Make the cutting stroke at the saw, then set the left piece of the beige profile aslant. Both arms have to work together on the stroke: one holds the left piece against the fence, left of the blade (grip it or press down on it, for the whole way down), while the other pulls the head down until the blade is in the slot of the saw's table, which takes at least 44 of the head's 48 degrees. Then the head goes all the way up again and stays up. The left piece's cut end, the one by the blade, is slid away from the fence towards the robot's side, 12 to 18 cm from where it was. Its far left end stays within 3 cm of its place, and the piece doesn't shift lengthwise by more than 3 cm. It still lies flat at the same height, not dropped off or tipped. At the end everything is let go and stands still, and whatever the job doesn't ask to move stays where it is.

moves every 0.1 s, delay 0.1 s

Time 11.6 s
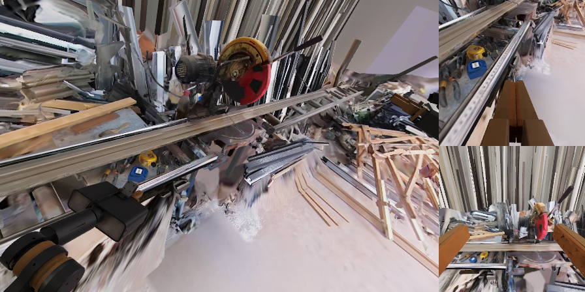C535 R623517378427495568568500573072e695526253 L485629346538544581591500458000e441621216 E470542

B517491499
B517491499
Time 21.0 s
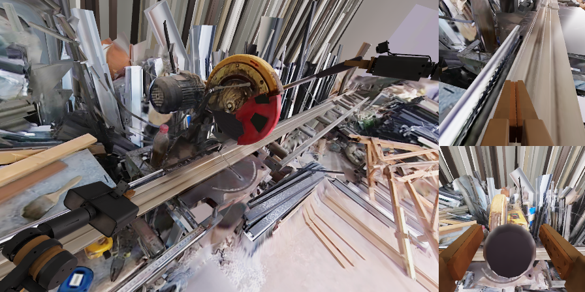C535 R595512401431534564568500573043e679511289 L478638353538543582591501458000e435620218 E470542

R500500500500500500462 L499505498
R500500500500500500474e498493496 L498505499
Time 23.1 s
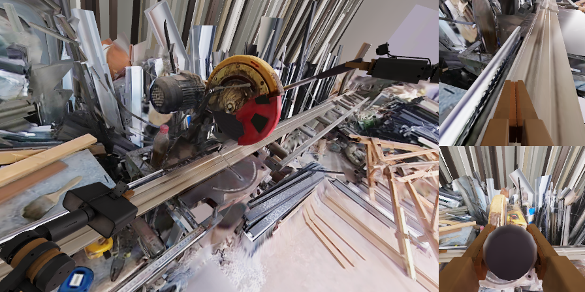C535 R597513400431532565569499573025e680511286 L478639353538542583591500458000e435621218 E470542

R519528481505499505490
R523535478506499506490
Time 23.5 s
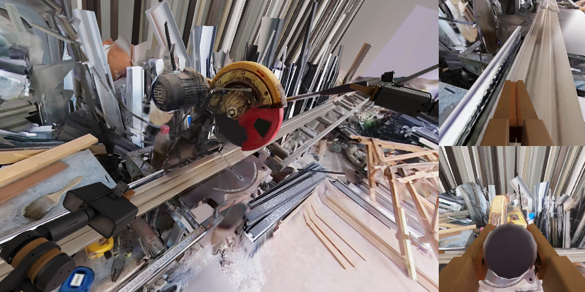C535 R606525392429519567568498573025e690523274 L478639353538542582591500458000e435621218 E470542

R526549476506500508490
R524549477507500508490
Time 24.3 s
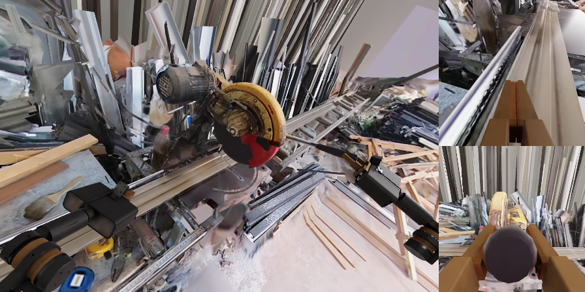C535 R624568375427486567568496573025e694565252 L478639353538542582591500458000e435621218 E470542

R511557492506500510490 L499502500
R509557492506500510490 L500502499
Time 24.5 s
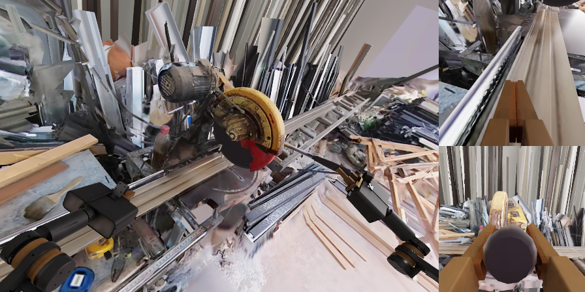C535 R627580372428478565568496573025e690577251 L478639353538542582591500458000e435621218 E470542

R507550495504500509490 L500502499
R505544497503500507490 L500503499
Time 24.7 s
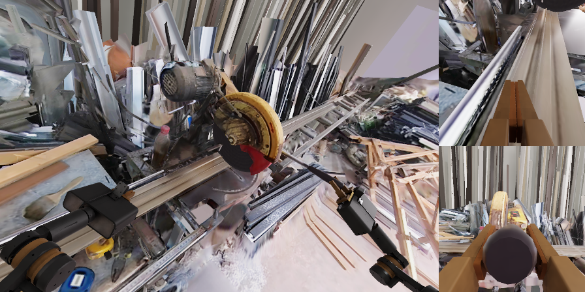C535 R628592371429469564568496573025e685588252 L478639353538542582591500458000e435621218 E470542

R503535498503500506490 L500502500
R502528499502500505490e479529507
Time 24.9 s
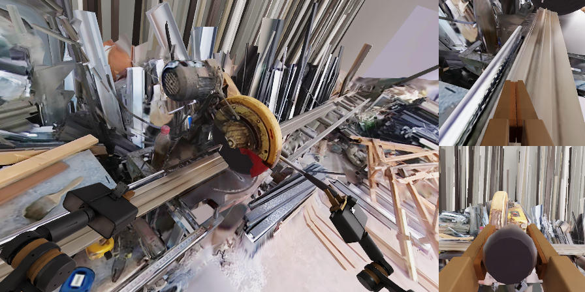C535 R629600370431464563568496573025e680596253 L478639353538542582591500458000e435621218 E470542

R501519500500500503490 L500502500
R501512500499499503490 L500502499
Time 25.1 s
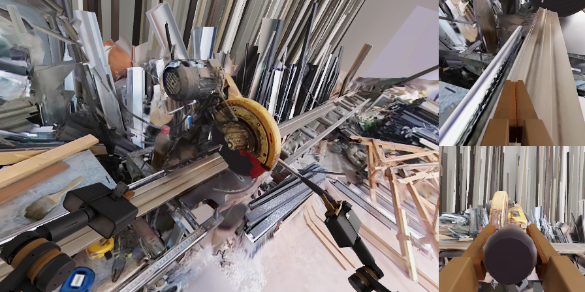C535 R630605370432461562569496573025e677601254 L478639353538542582591500458000e435621218 E470542

R500507500 L500502499
R500503500 L501502500
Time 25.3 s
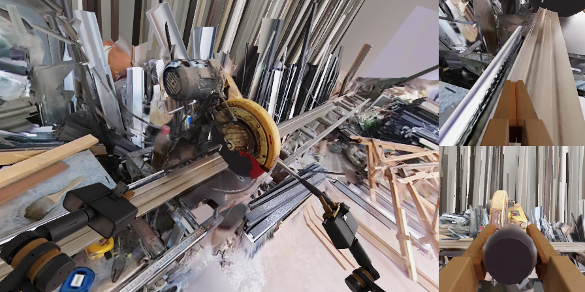C535 R630607370432460562568496573025e675603255 L478639353538542582591500458000e435621218 E470542

L501502500
L500503499
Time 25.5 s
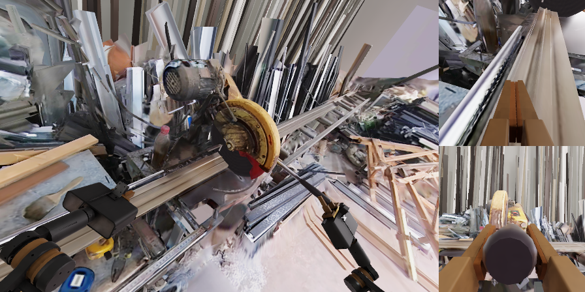C535 R630608370432460561568496573025e675603255 L478639353538542582591500458000e435621218 E470542

L500502500
hold
L500502499
L500502499
L501502500
L501502500
L500502499
L500502499
L500502500
R501496500498500500490 L501502500
R501490500497500499490 L501502499
R499475500496499497490 L500502499
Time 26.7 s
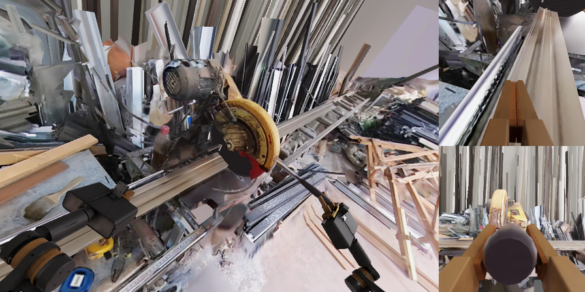C535 R629607370432461563569497573025e676602254 L478639353538542583591501458000e435621218 E470542

R498464501494499496490 L500502500
R495450503492499494490 L501502500
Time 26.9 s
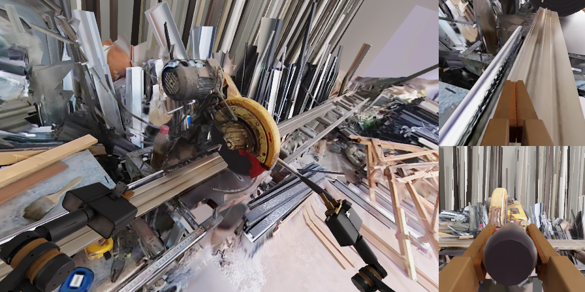C535 R629602370431466564569497573025e680596252 L478639353538542583591501458000e435621218 E470542

R492439505491499492490 L501502499
R489437508491500491490 L500502499
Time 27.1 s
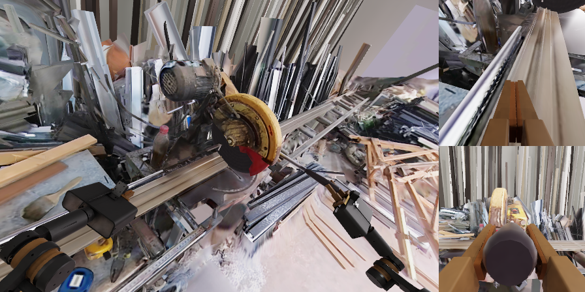C535 R627591371429475566568497573025e686586250 L477639353538542583591501458000e434621218 E470542

R486436509491499492490e521440504 L500502500
R482436511492499491490 L500502500
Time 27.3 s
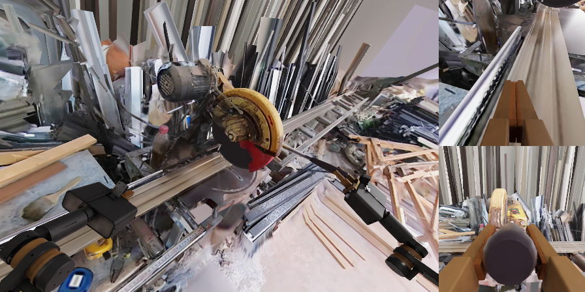C535 R625577374428484567568499573025e692573251 L477639353538542583591501458000e434621218 E470542

R481439516491500491490 L500503499
R478440517492499491490 L500503499
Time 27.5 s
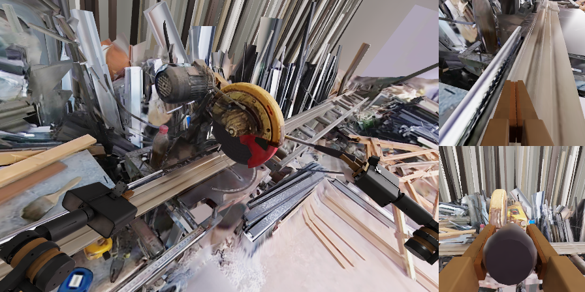C535 R621563377427494568568500573025e695559253 L477639353538542583591501458000e434621218 E470542

R476443520492499490490 L500502499
R474445523492500489490 L500502499
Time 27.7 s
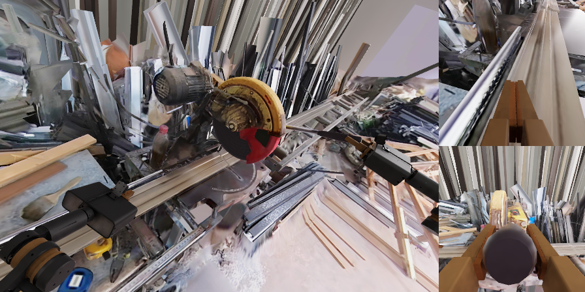C535 R617550381427504568568501573025e696544259 L477639353538542583591501458000e434621218 E470542

R472447525492500489490 L500502499
R470453526493499490490 L500502499
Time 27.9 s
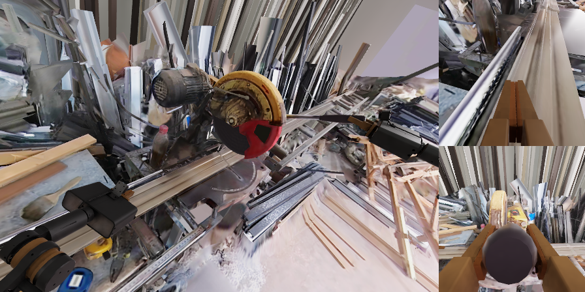C535 R612538386428514568568501573025e694531265 L477639353538542583591501458000e434621218 E470542

R470457527494499491490 L500502499
R474463524495499492490 L500502499
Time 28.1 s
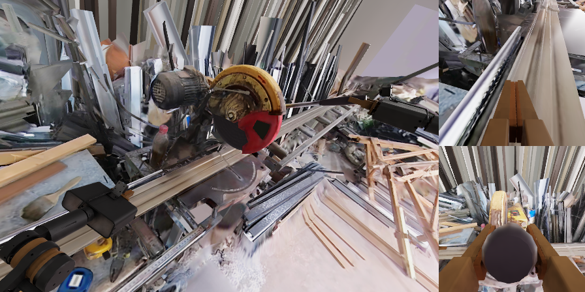C535 R606528391429523566568501573025e690523274 L477639353538542583591501458000e434621218 E470542

R476468521496499493490 L500502499
R480474517498499494490 L500502499
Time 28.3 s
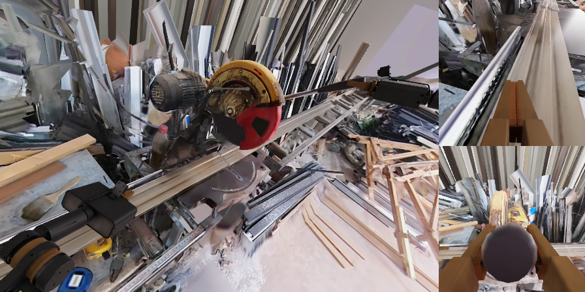C535 R600520396430530565568501573026e685517282 L477639353538542583591501458000e434621218 E470542

R483480514498500495490e478471516 L500503499
R488488510499500497490e483477508 L500503499
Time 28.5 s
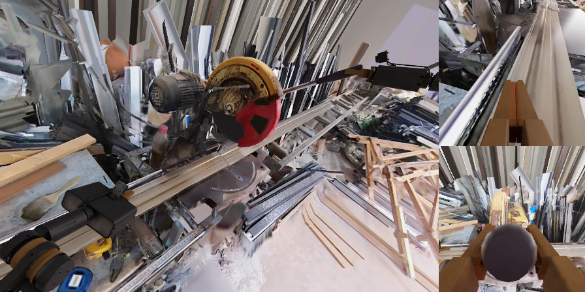C535 R597515399431534564568501573026e681512287 L477639353538542583591501458000e434621218 E470542

R493491505501499497490 L500502499
R495497502 L500502499
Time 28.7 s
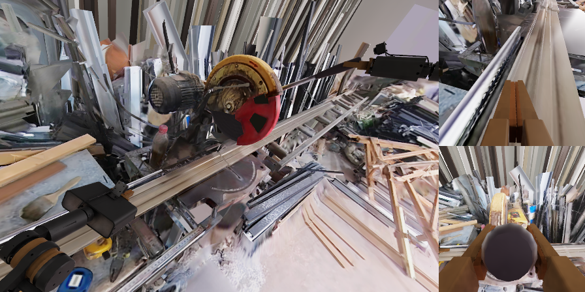C535 R595513401431535564568501573025e678508288 L477639353538542583591501458000e434621218 E470542

L500502499
L499503499
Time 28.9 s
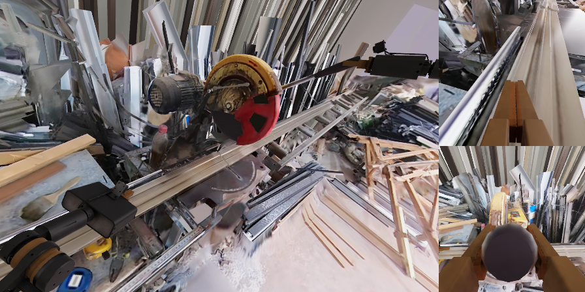C535 R594512401431536563568500574025e677507289 L477639353538542583591501458000e434621218 E470542

L499503499
L500502499
L500502499
L500502499
L500503499
L499502499
L499502499
L500503499
L500502499
L499502499
R499501501501500499516 L499502499
R499501501501500499516
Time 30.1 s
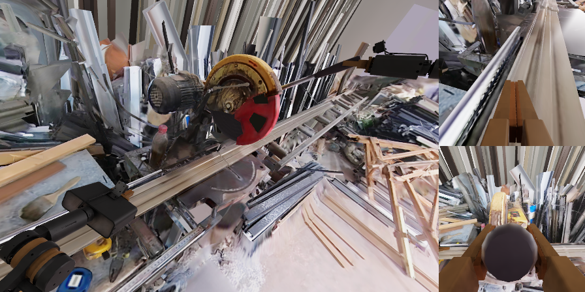C535 R594512401432536563568500573027e677507289 L477639353538542583591501458000e434621218 E470542

R501500498501499499540 L501502498
R504501495500499500533 L503502497
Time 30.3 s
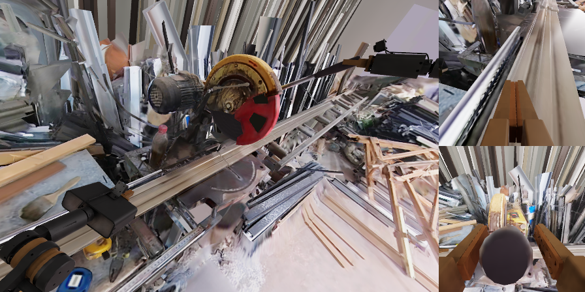C535 R594511402432535564568500573044e677507288 L477639353538542583591501458000e435621218 E470542

R511501490500500500522 L506503493
R516502485500500499511 L508502489
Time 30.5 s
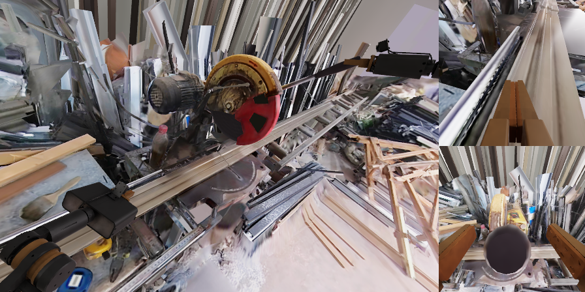C535 R596511400431535564568500573066e678508287 L478639352537542583591501458000e435621217 E470542

R521501481 L512502485
R524500478 L515503483
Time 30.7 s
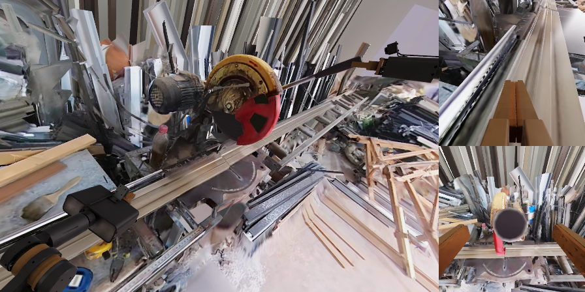C535 R600510396431535564568500573072e681510284 L480639350537542583591501459000e437623215 E470542

R525500477 L517503482
R524500477 L517503482
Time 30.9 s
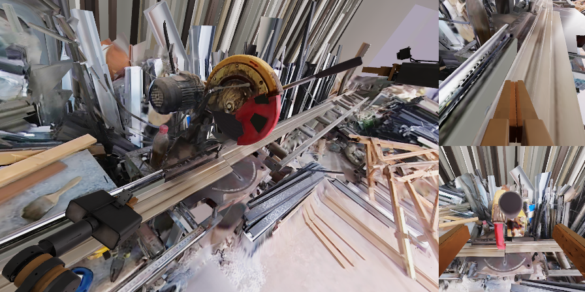C535 R606510391431535564568500573072e685513279 L483639347537542583591502459000e440624212 E470542

R522500480 L516503482
R519500483 L516504482
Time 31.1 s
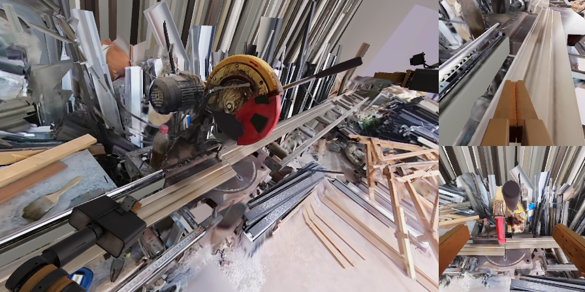C535 R611511386432535564568500573072e688517275 L486639343537542583591501459000e443625209 E470542

R512501489 L517504482
R507501494 L517503482
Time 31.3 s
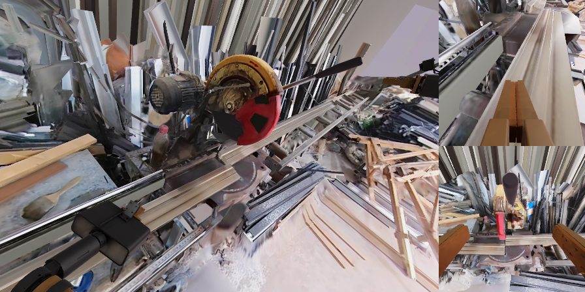C535 R615511383432536564568500573072e689520272 L490639340537542583591502459000e446626206 E470542

R503501497 L516503481
L516504481
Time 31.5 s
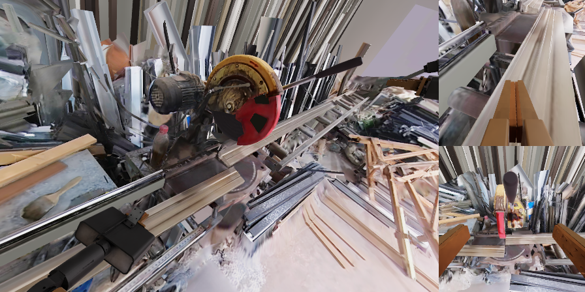C535 R616511382432535564568500573072e690521271 L493639336537542583591501459000e449627202 E470542

L514504484
L511503488
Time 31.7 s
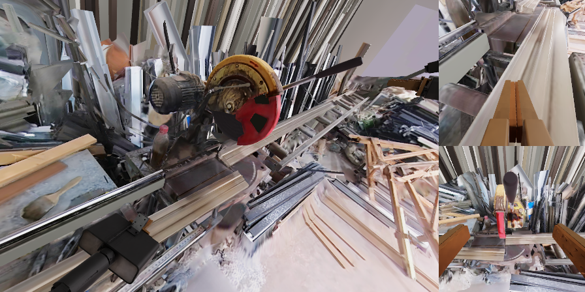C535 R616511382432535564568500573072e690521271 L497639332537542583591502458000e452628199 E470542

L507502492
L505502494
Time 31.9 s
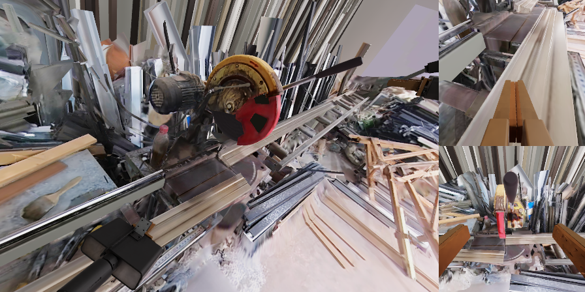C535 R616511382432535564568500573072e690521271 L499639330537542583591501458000e454628197 E470542

L502503497
L500502499
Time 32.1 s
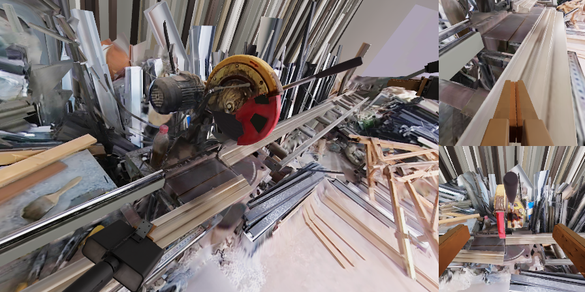C535 R616511382432535564568500573072e690521271 L500639329537542583591501458000e454628196 E470542

L500502499
L500503499
L500502499
L500502499
L500502499
L500502499
L500503499
L500502499
L500502499
L500503499
L500502499
L500496499
L499491499
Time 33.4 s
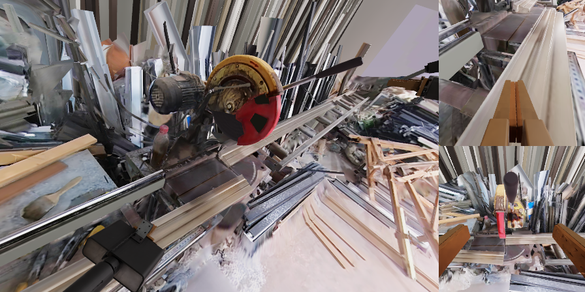C535 R616511382432535564568500573072e690521271 L500639329537542583591501458000e455628196 E470542

L498477495
L497464493
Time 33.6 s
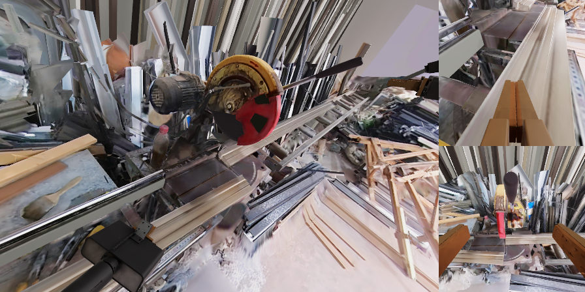C535 R616511382432535564568500573072e690521271 L499637328537544582591501458000e455628197 E470542

L496463488500501500540
L493464484500500500540
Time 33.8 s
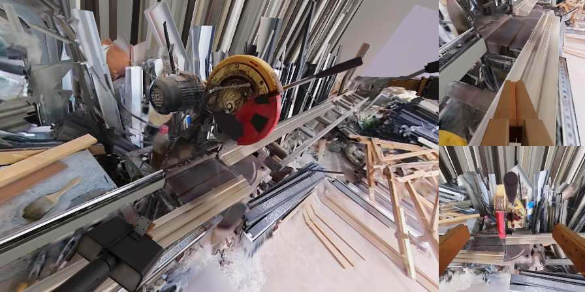C535 R616511382432535564568500573072e690521271 L498630326537544582591501458004e455627197 E470542

L494475488501500499540e512498493
L497486492501500499540e513498492
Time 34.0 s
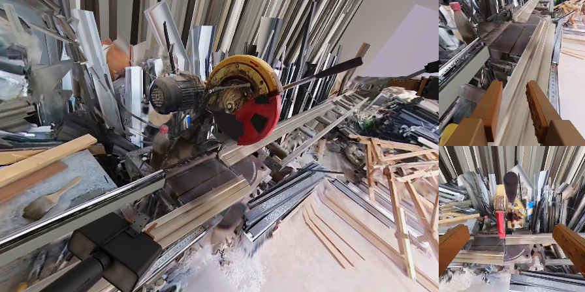C535 R616511382432535564568500573072e690521271 L497622323538544582591501458025e456627197 E470542

L499494496500499499540
L499500499500500500530
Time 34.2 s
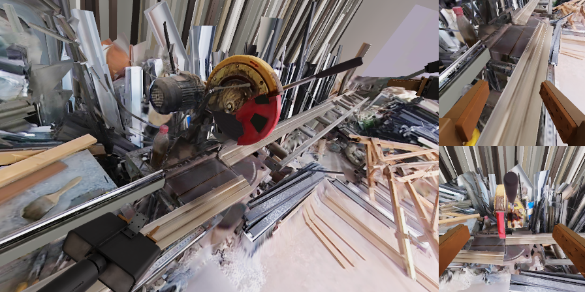C535 R616511382432535564568500573072e690521271 L496620321537544582591501458047e459627195 E470542

L500501499500500500518
L500500500500500500507
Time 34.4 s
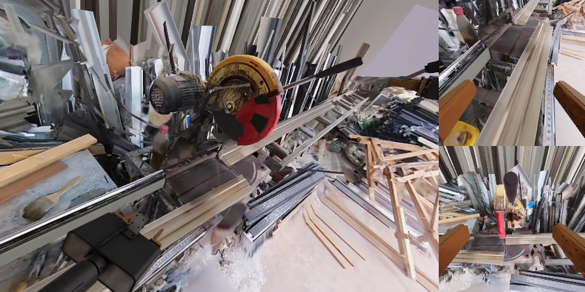C535 R616511382432535564568500573072e690521271 L496620321537544582591501458068e459627195 E470542

hold
hold
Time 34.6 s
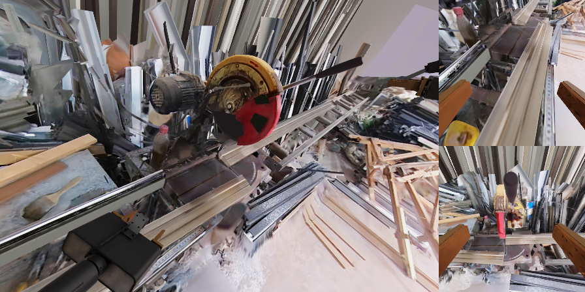C535 R616511382432535564568500573072e690521271 L497620321537544582591501458071e459627195 E470542

hold
hold
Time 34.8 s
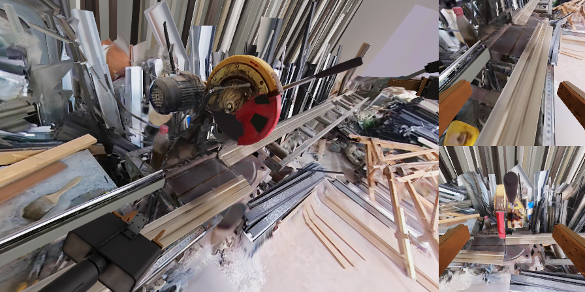C535 R616511382432535564568500573072e690521271 L497620321537544582591501458071e459627195 E470542

hold
hold
